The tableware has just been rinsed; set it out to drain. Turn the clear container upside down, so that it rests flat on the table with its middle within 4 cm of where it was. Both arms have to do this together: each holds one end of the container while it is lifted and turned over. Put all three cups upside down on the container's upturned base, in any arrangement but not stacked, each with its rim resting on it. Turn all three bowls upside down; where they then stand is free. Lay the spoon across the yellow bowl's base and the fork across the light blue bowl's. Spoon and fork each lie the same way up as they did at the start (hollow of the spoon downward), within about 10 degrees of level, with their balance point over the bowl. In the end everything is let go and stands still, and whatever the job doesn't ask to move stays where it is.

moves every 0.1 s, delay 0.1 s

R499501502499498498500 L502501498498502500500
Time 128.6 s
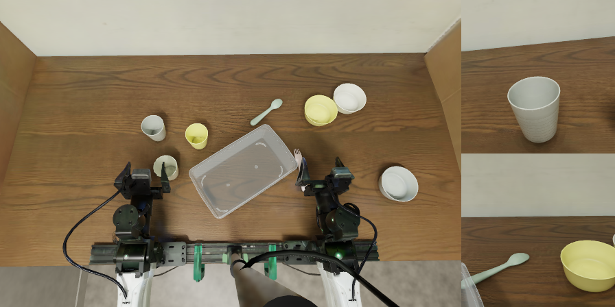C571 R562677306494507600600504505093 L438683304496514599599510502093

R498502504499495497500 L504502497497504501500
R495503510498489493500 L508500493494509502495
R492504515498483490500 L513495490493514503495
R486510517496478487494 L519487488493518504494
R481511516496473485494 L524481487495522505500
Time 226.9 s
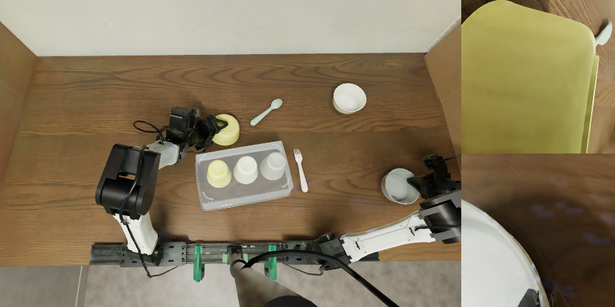C571 R652721300466585540591520535007 L491715343572555542545417532078

L485510496
R500491501 L485506494
R500481502 L483502493
R502467503 L480500491
R505453504501500497495 L477500489
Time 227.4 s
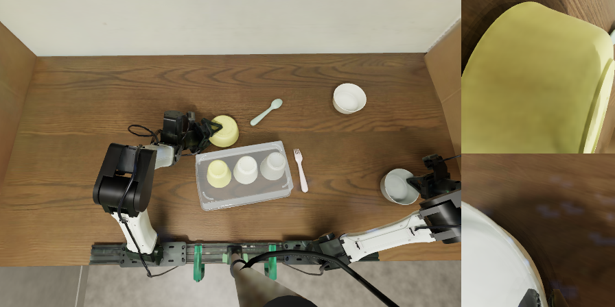C571 R650719300463584538591524535006 L486717340573554542544416531078

R509456506502500494495 L479500490
R510454507503500493495 L481499490
R508450506503500493495 L481499490
R509455507503500493495 L482489492
R508463506503500492495 L486479494
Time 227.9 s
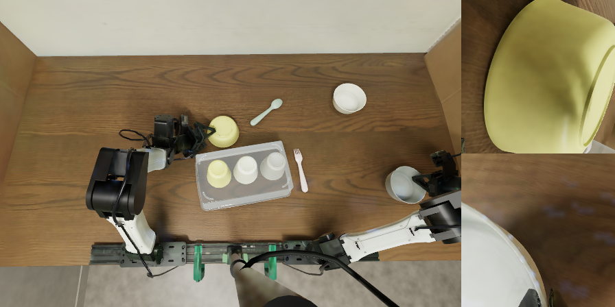C571 R651710300462584538590525535006 L480717336573555541544417533078

R507471506503500493495 L489469497503500502500
R505474505503500494495 L492462502506500501500
R505474505503500494495 L492462505507500500500
R505474505503500494495 L493466507507500500500
R505476505502500494495 L494472509506500500500
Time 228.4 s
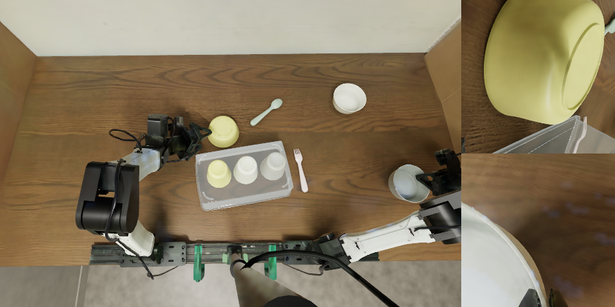C571 R652707300464585539591523535006 L478711333572557539545419536078

R503484504502500496495 L495471510507501500500
R500494503 L495470512508501500500
R498501501 L496468513509500499500
R498503501 L496468513509500499500
R499503501 L496469511507500499500
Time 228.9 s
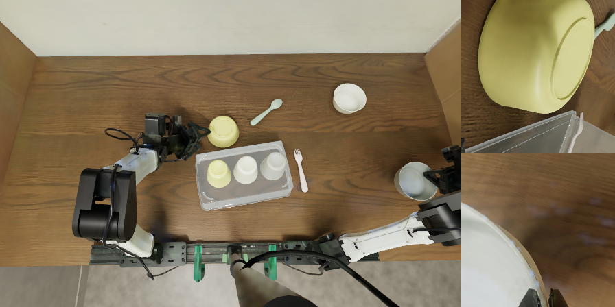C571 R653702301468586540592518535006 L478707332572558539546419536078

R499503501 L495469511507500499500
R499503500 L496470512508501499500
R499503500 L496473512508501499500
R499503500 L497476511507501499500
R499503500 L497477510507501499500
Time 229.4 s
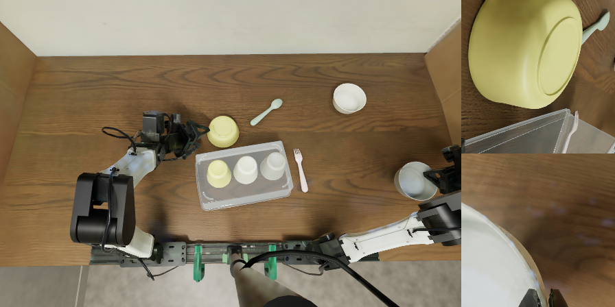C571 R653702301468585541592518535006 L477705332572558539546419536078

R499503500 L497477511507500499500
R499503500 L497477511508500499500
R499503500 L498481509507501499500
R499502500 L499489505504501500500
R499503500 L500496502
